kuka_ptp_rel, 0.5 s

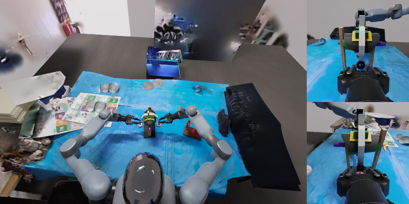R joints 12 48 -47 65 45 -3 -70, 565 -70 187, -5 82 -56, 100 7 2, 28. L joints -3 -39 45 -67 -57 -5 66, 554 106 176, 7 -93 -35, -100 -8 1, 28. Camera -56 -20 1242, 62 1 -79, 6 -100 3

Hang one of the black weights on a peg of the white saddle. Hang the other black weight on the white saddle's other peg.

R: PTP_REL {A1 -0.08, A2 -0.06, A3 0.06, A4 0.09, A5 -0.06, A6 0.02, A7 0.02}
R: GRIP(16.9)
L: PTP_REL {A1 0.76, A2 -0.22, A3 0.28, A4 0.17, A5 0.18, A6 -0.91, A7 -0.46}
L: GRIP(17.7)
